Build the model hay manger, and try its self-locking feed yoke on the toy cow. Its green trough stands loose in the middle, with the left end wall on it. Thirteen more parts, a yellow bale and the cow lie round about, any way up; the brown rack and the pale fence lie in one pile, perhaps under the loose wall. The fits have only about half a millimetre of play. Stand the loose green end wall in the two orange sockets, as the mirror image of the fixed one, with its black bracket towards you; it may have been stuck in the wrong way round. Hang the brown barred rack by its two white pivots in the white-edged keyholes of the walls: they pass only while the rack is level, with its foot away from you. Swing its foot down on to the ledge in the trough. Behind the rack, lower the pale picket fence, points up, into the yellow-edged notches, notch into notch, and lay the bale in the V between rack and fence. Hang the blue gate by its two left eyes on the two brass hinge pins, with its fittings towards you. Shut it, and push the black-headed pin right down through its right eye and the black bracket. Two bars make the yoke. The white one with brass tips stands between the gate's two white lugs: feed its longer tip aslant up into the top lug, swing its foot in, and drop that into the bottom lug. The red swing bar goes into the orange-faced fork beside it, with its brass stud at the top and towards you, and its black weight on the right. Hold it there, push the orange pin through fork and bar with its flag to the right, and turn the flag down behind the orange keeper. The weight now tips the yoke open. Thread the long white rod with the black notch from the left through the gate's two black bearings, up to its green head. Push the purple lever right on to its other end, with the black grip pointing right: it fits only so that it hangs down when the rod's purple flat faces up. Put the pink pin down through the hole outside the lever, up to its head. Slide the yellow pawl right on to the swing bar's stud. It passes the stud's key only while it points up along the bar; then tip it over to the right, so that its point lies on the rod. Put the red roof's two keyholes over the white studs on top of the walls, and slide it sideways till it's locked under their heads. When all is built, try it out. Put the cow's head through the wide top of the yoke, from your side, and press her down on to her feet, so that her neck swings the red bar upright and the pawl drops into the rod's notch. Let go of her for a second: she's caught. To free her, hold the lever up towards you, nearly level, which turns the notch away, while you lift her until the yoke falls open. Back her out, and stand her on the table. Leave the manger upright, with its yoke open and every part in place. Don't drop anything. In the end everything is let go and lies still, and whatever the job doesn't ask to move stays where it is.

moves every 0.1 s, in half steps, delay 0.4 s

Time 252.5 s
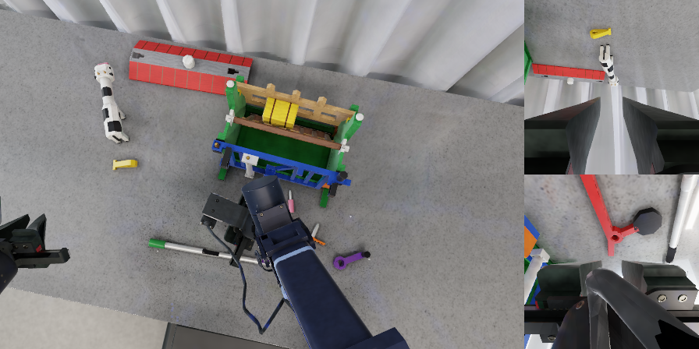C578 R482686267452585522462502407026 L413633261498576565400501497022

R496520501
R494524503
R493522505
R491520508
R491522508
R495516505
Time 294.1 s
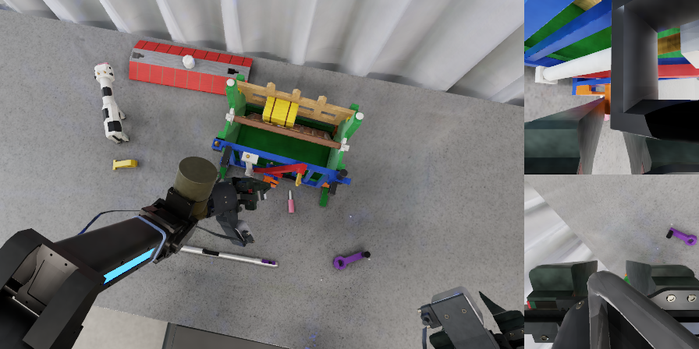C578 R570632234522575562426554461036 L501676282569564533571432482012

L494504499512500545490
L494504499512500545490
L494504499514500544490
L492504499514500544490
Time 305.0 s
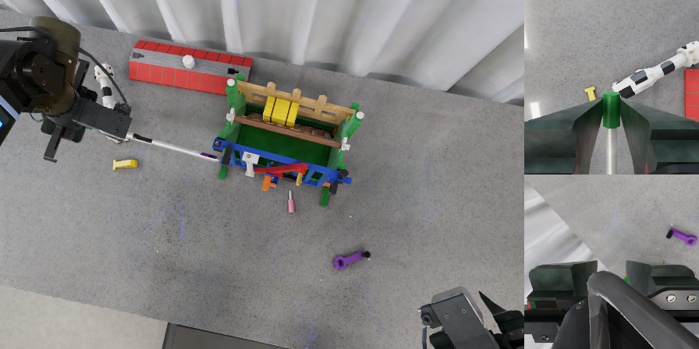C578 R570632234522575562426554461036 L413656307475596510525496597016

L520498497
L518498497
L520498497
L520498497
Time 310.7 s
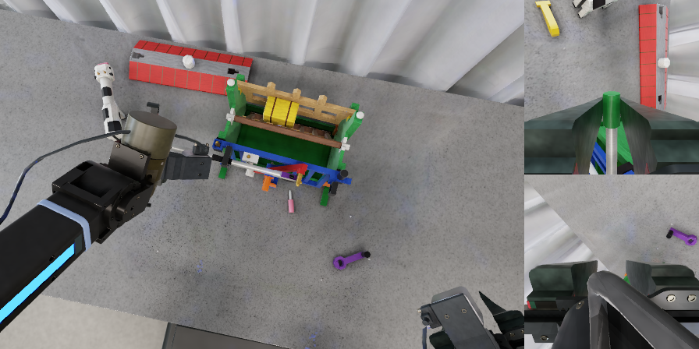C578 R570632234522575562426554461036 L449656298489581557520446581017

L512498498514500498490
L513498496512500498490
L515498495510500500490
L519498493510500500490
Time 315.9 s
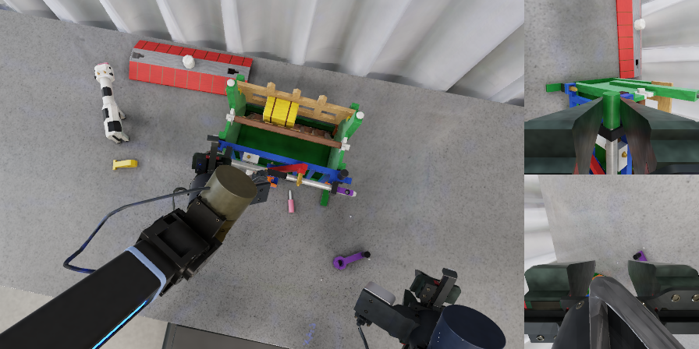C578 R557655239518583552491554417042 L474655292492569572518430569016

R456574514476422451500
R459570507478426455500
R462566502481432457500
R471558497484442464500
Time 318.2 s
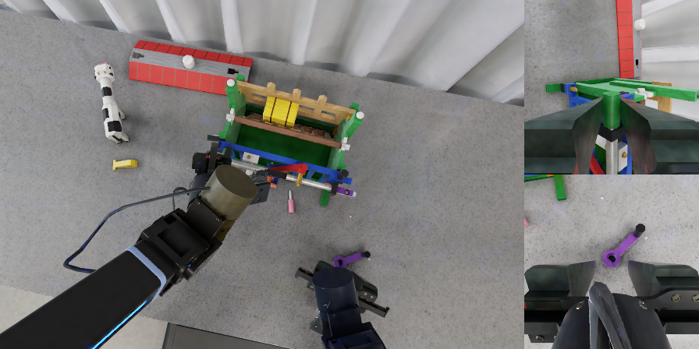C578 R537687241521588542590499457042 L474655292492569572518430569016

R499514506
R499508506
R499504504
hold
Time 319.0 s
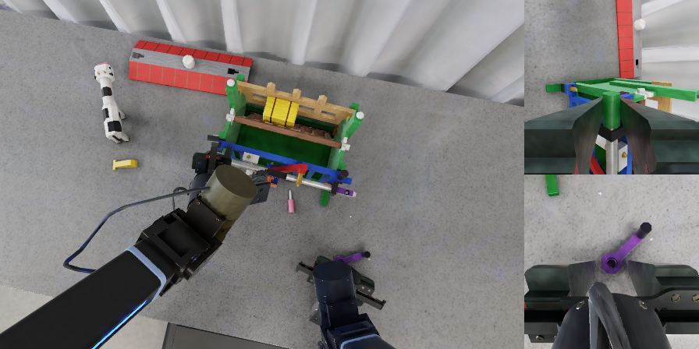C578 R538693244522587543590499457042 L474655292492569572518430569016

R500500498500502500474
R500500498500500502475
R500500500500500500475
R498500500500500500475
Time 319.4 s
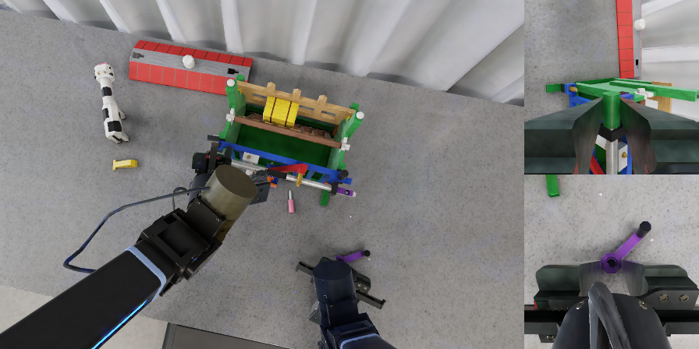C578 R538693244522587543590499457026 L474655292492569572518430569016

hold
hold
hold
R500486500
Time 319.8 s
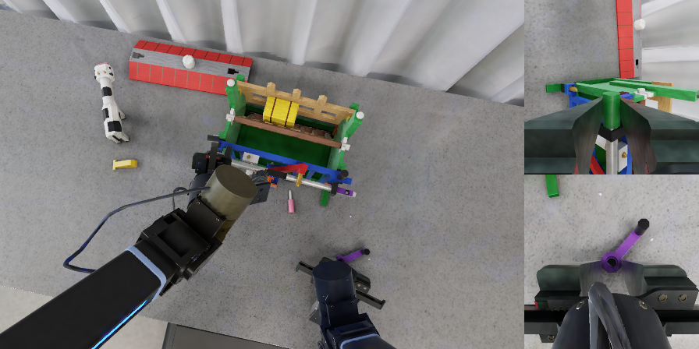C578 R538693244522587544590499456026 L474655292492569572518430569016

R500472500
R499458506499502508490
R496452511498506514490
R493466519495512533490
R491480528492518550490
R490484536492522560490
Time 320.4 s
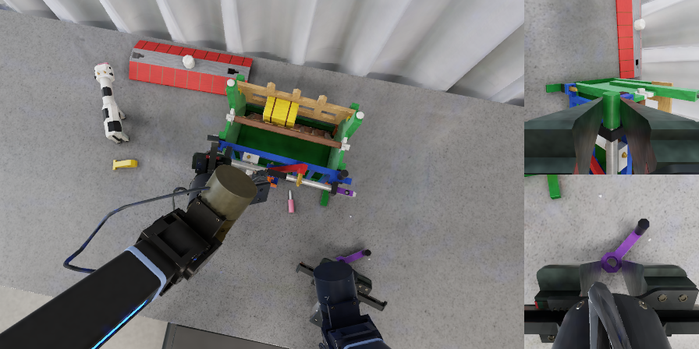C578 R538689244520588543590501456026 L474655292492569572518430569016

R488482538495524564490
R493472540497524567490
R494466539495524568490
R501456540497522567490
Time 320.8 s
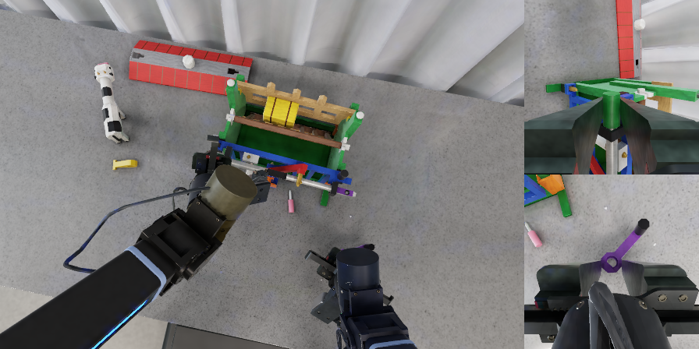C578 R537684249500592538581522446026 L474655292492568572518430569016

R502448538499522567490
R510440537501520569490
R512434536501520569490
R516432536503518568490
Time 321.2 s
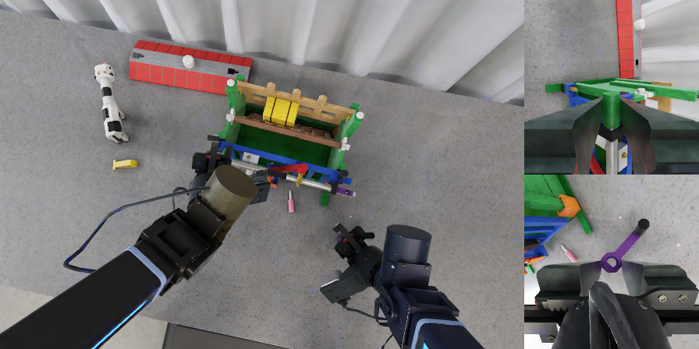C578 R538677258469587539556550434026 L474655292492568572518430569016

R516430536503518568490
R512438533505514564490
R507446531504510560490
R498458527504506550490
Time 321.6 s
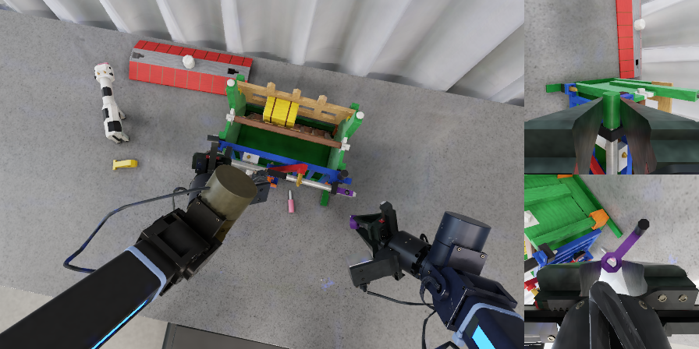C578 R542666265444568547521567429026 L474655292492568572518430569016

R494464523503502542490
R479474520502500526490
R468482516502500514490
R475488510503500508490
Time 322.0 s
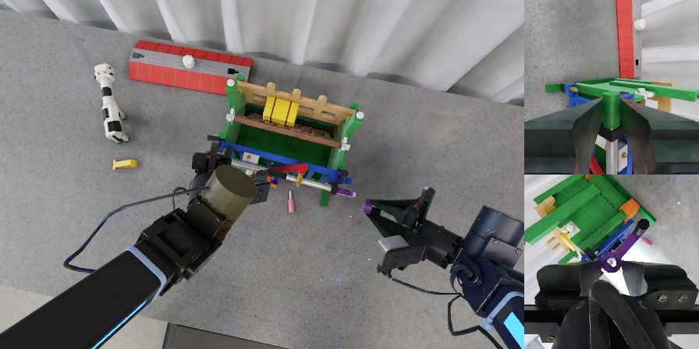C578 R545658271428544554490570429026 L474655292492568572518430569016

R489488508
R501488506
R501490504
R500490502
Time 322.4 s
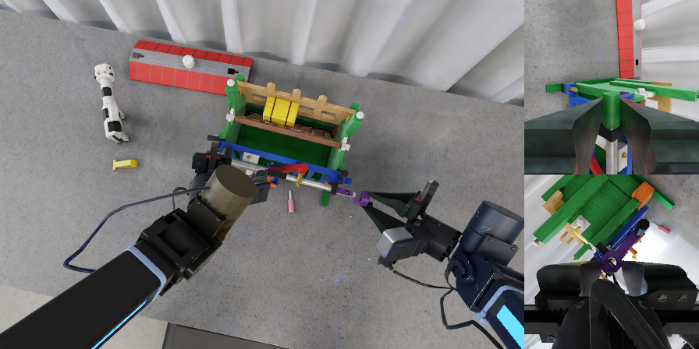C578 R541656273424536554482568429026 L474655292492568572518430569016

R500490502
R500490502
R500492502
hold
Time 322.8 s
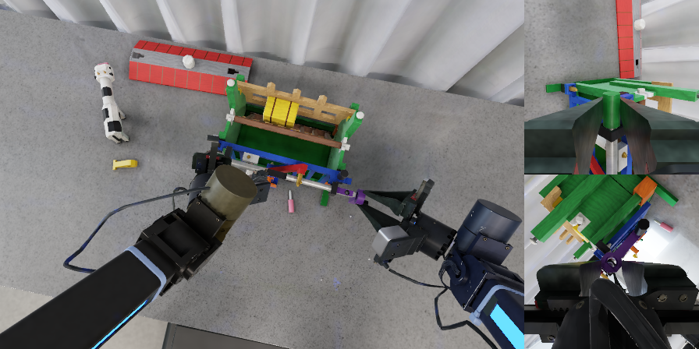C578 R541656273424536555481568429026 L474655292492568572518430569016

hold
hold
hold
R500500498496500501490
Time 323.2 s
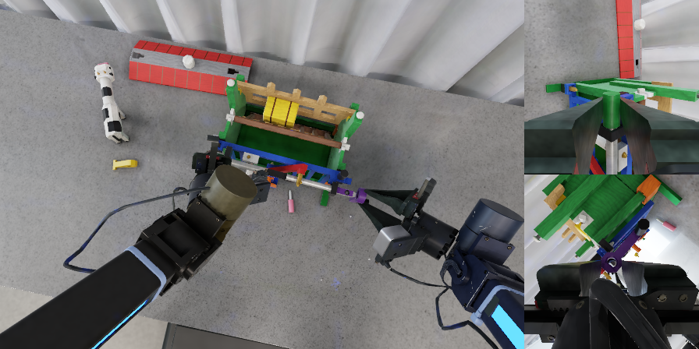C578 R541655274424535555481569430026 L474655292492568572518430569016

R499498496494498501490
R493500497
R488502500
R484502503
R483502505
R483504507
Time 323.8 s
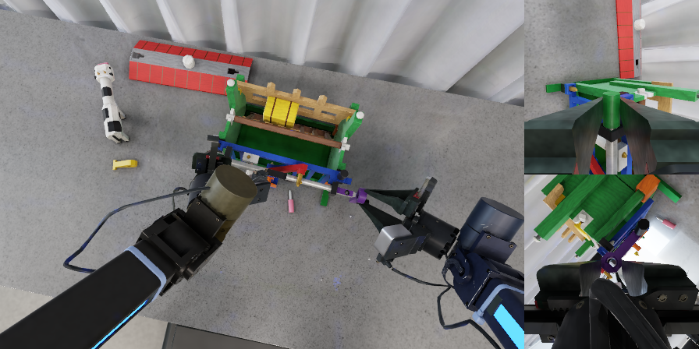C578 R541654273423535554481567428026 L474655292492568572518430569016

R483504507
R481502505
R481500505
R488500504
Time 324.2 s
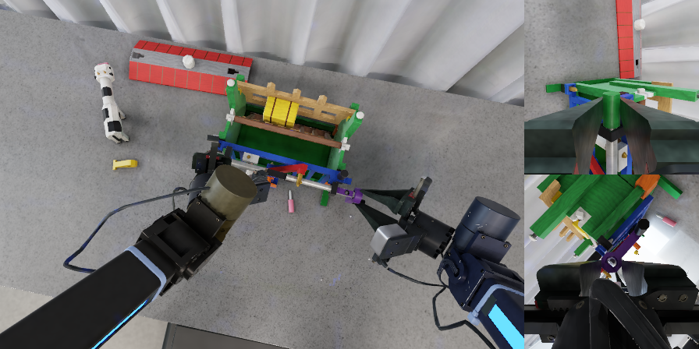C578 R538655274423535553481567428026 L474655292492568572518430569016

R488500504
R487500504
R487502504
R487502504
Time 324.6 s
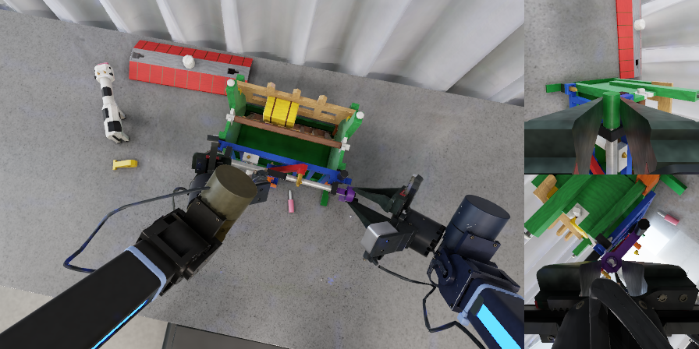C578 R535655275423535553481567428026 L474655292492568572518430569016

R485500505
R487500504
R494502503
hold
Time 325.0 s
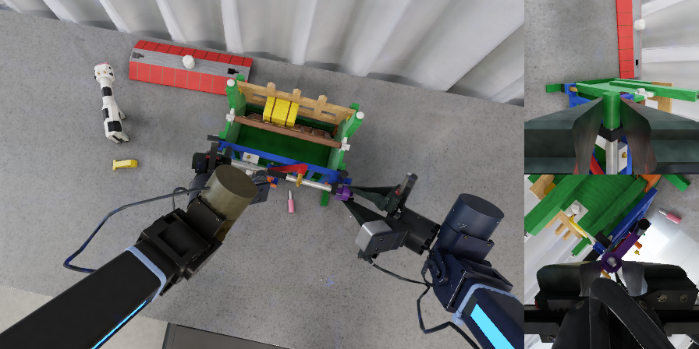C578 R533655275423535553481567428026 L474655292492568572518430569016

hold
hold
R496500501
R496500501
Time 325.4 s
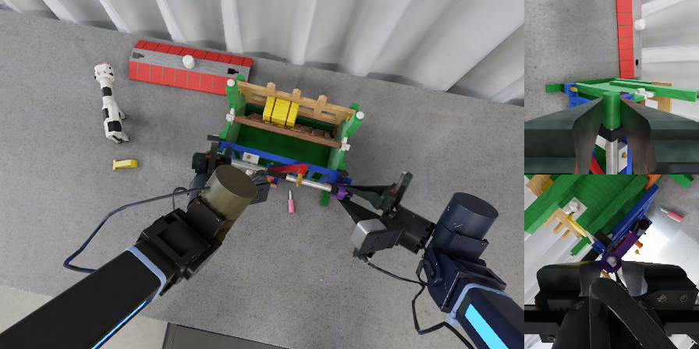C578 R532655275423535553481567428026 L474655292492568572518430569016

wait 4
R500502500500502498514 L500498500500500500517
R500500500500502498509 L500498500500500500517
R500500500500500500507 L500500498500500500514
R502504502
R502504500
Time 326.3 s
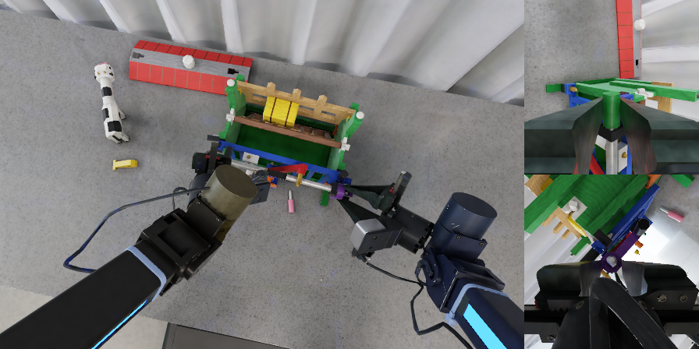C578 R532655275424536554481567428027 L474655292492568572518430569018

R500506498
R500504498
hold
hold
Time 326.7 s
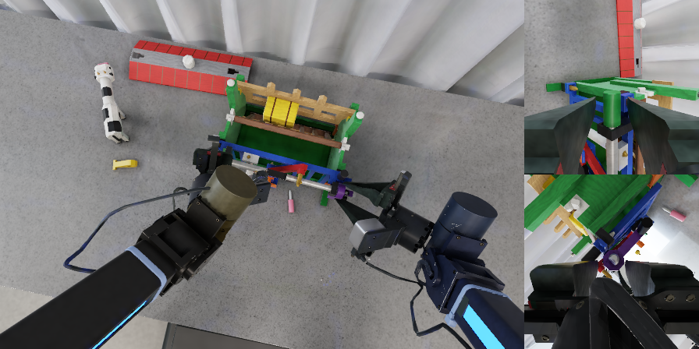C578 R531654276423535554481568429035 L474655292493569572519430569032

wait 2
R506490489 L500486488
R514480477 L498472476
R511474470503500493500 L487468474499498496500
R505476469504498489500 L476474476497494496500
R490486465508494476500 L456476477494490491500
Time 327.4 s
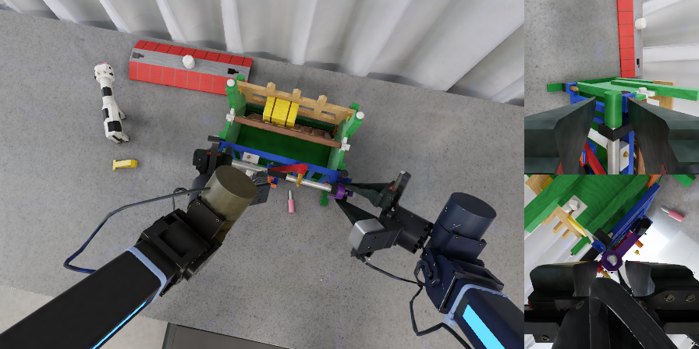C578 R531655275423536553481567428035 L474655291493569572519430569032

R481496461512492465500 L441472475494486487500
R476510464515486455500 L420470473495480481500
R475520470517484446500 L407472467492476477500
R475542486520478436500 L403474464491474473500
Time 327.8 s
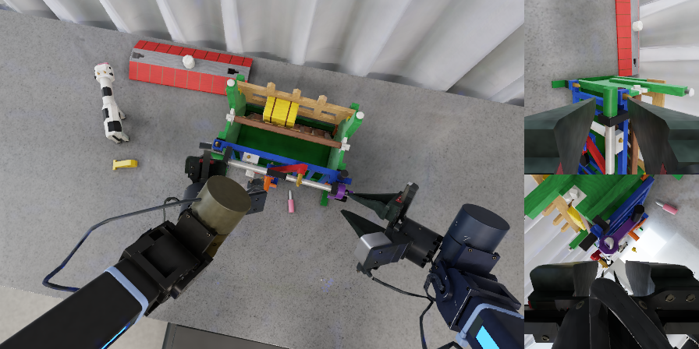C578 R532651269425540553486569429035 L471649286494570572516430570032

R476556500522472427500 L402478462491474473500
R480566514522468423500 L402480462491474473500
R483570521522466423500 L404480461493474473500
R486570525522462425500 L404478461495476472500
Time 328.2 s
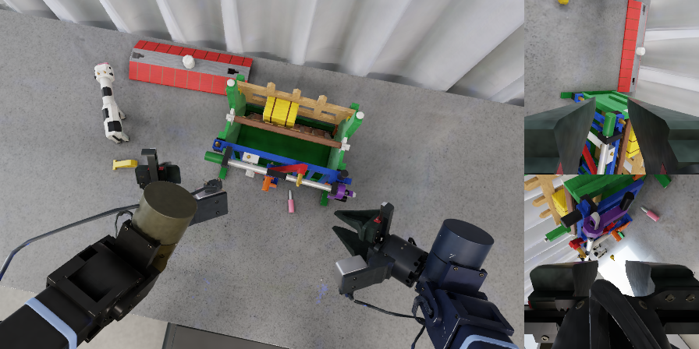C578 R526654262434557550517575436035 L453642281493573568495431572032

R485568529522460425500 L404478459495476472500
R483562531522458425500 L411478456497478472500
R481560530520456426500 L417478453500478474500
R484552525518458428500 L432482455502482475500
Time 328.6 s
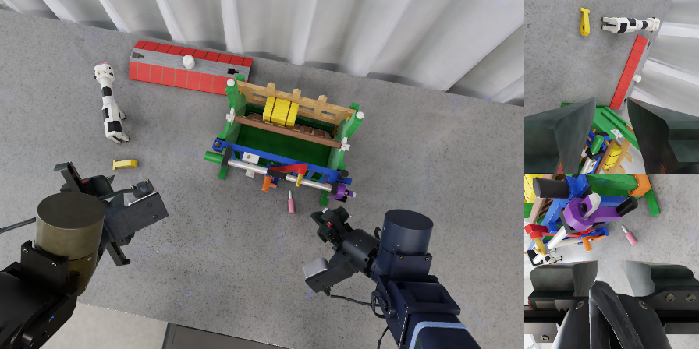C578 R521668265455577545563563455035 L434638273494576565471436571032

R485546521515460433500 L444486459503484479500
R489534516513466443500 L473494474500492488500
R492526513510470452500 L494498489499498494500
R497512509507482470500 L501500496
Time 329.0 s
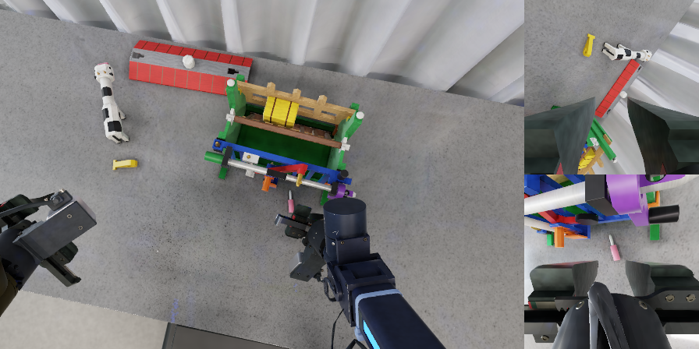C578 R515680269480587545594530484035 L417633265496575566450442564032

R505502505506494487500
R507498505503500495500
R505498503
R505498503
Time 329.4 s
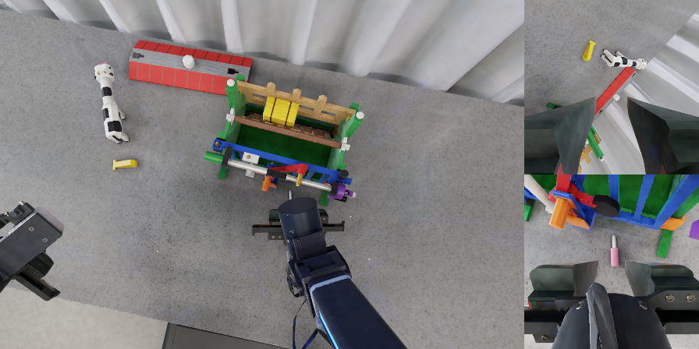C578 R512686271495588547600503505035 L413632262498575566444445562032

R506500501
R504500501
hold
hold
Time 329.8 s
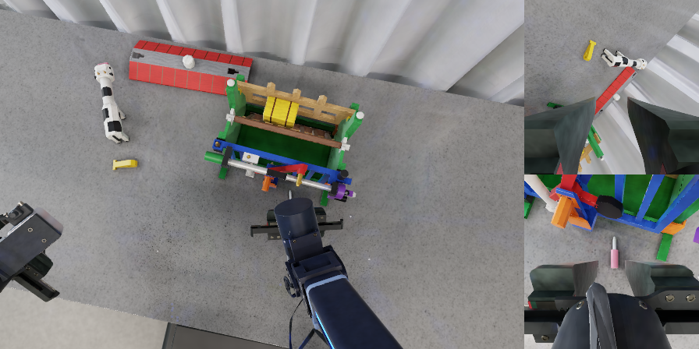C578 R512686271496588548600502505035 L413632262498575566444445562032

hold
hold
R501508504500500500492
R501518506500498498492
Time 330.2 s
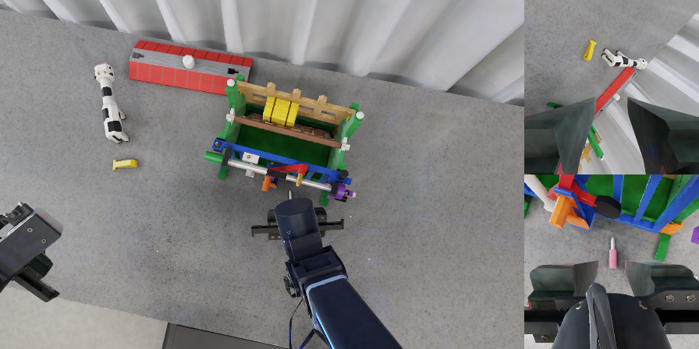C578 R512686271497587548600501505035 L413632262498576566444445562032

R501524506
R499524506
R499524506
R499522506
R499516504
R499510504
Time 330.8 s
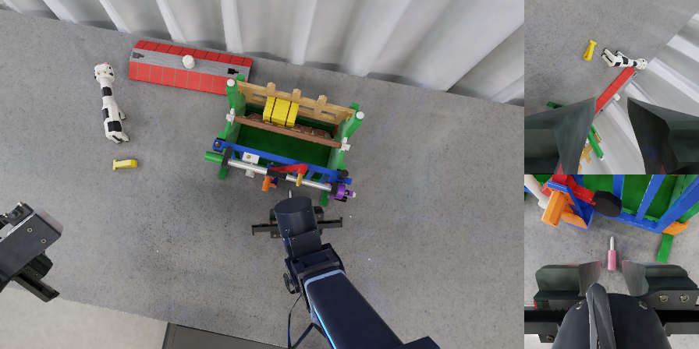C578 R513690272497588548600500506027 L413632262498575566444445562032

R498504502
hold
hold
hold
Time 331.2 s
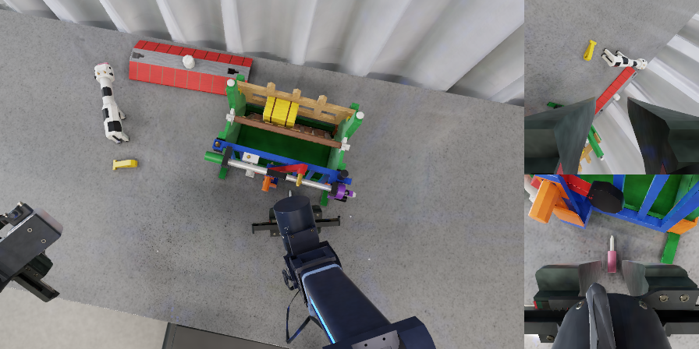C578 R512693273497588548600500506027 L413632262498576566444445562032

R500500500500500502473
R500500500500500502473
R500500500500500500487
R500500500500500500491
R500502498500500500491
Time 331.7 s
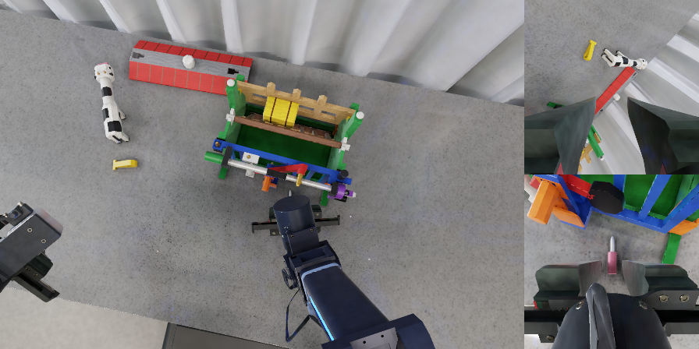C578 R512694273497587548600500506013 L413632262498576566444445562032

R498502498500500500491
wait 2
R500486500
R500472500
R502450498497506509491
R502434498497512517491
R504432487488526537491
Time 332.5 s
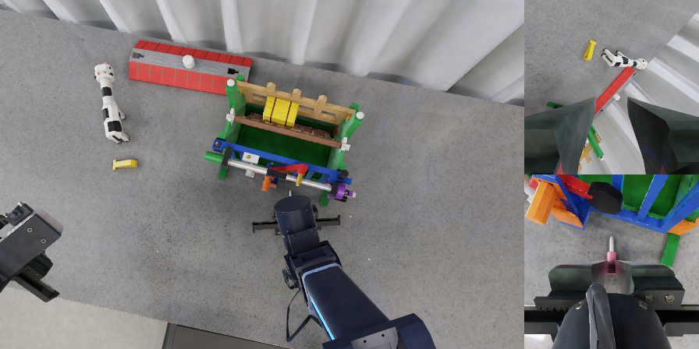C578 R513693273497587548600500505010 L413632262498576566444445562032

R507436479482540552491
R507438470474550565491
R503438467471556570491
R503436467468558572491
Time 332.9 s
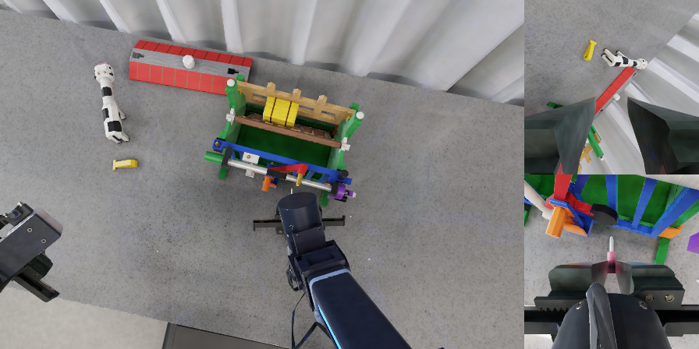C578 R513682273492588547599510498010 L413632262498576566444445562032

R505434467464558573491
R509432472459558572491
R510432474457558572491
R515432481455558570491
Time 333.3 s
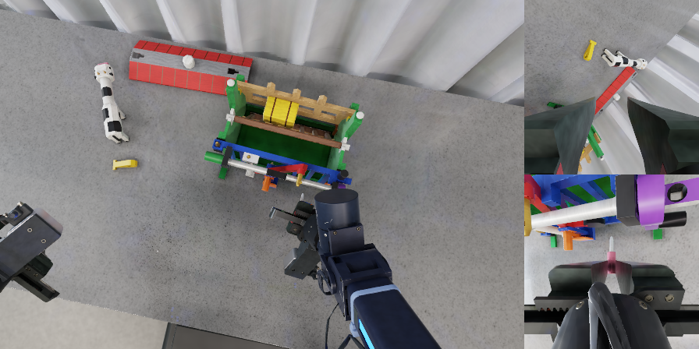C578 R516669267468587538577548457010 L413632262498576566444445562032

R520430486453558571491
R525428494451556571491
R526426498451554571491
R528432511452550567491
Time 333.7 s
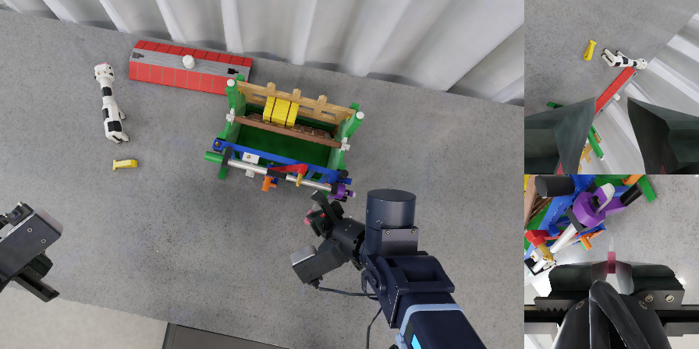C578 R519659264448579533537556426010 L413632262498576566444445562032

R531438525452544565491
R530452535458534554491
R528462536465528544491
R521476529475520533491
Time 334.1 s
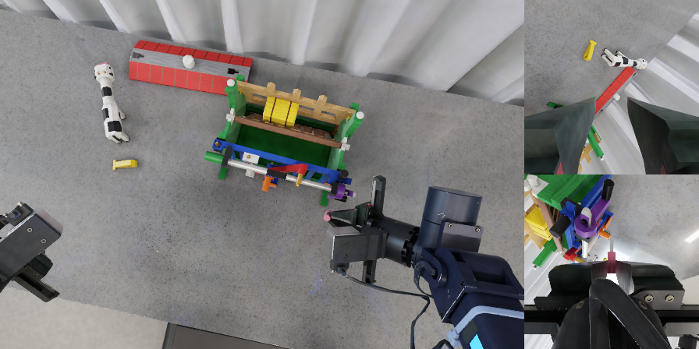C578 R527647265431563535486536408010 L413632262498576566444445562032

R516488524480514526491
R506506513489508516491
R501520504496504511491
R498512502499500506491
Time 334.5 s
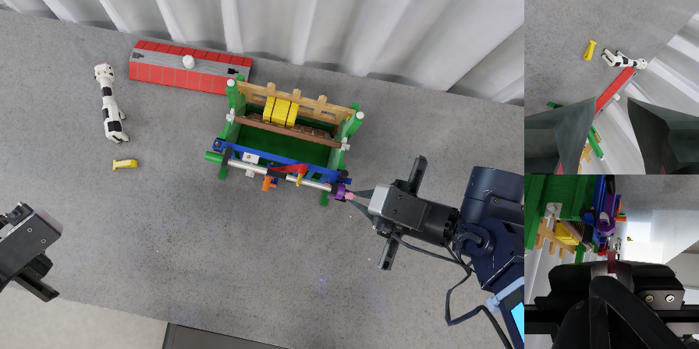C578 R533641273423552537462509408010 L413632262498576566444445562032

R499498504
R498490502
R498490500
R498492500
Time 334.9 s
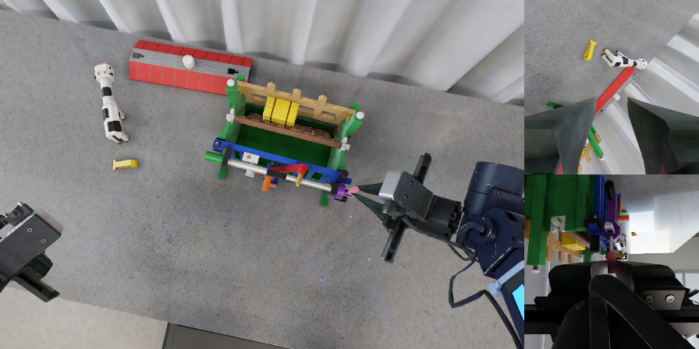C578 R534645274421550537458500409010 L413632262498576566444445562032

R498492500
R498492502
R498496500
hold
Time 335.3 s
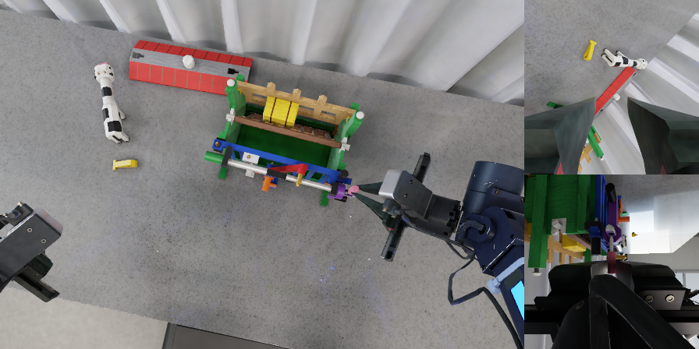C578 R535645275421549537458500409010 L413632262498576566444445562032

hold
hold
hold
R500504502
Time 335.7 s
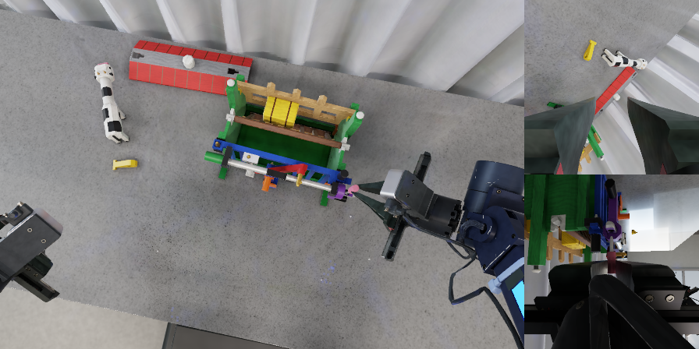C578 R534644274420548537458500409010 L413632262498576566444445562032

R500510502500502502491
R500516500
R500518500
R500518502
R502518502
R502518502
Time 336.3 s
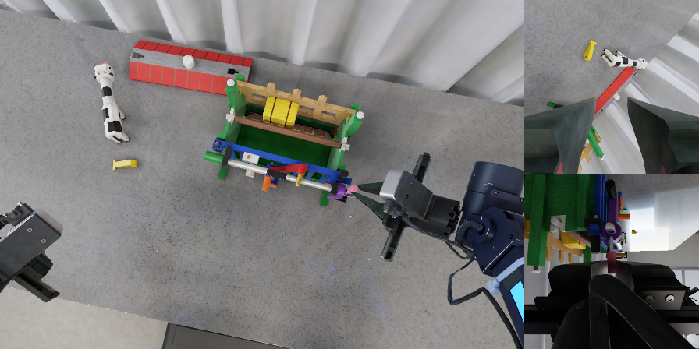C578 R534645274420547537458501409010 L413632262498576566444445562032

R500518500
R500518500
R500516500
R500512500
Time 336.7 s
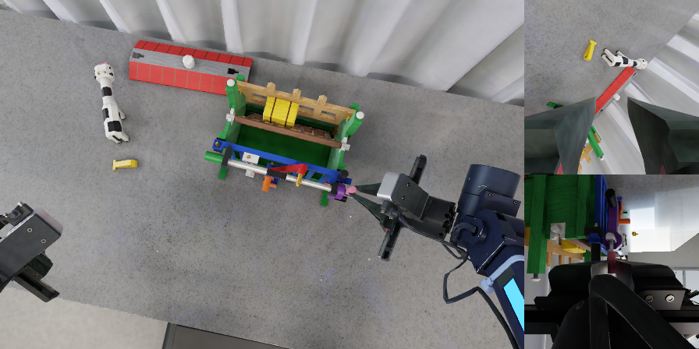C578 R534648275420547537458501409010 L413632262498576566444445562032

R500506500
hold
hold
hold
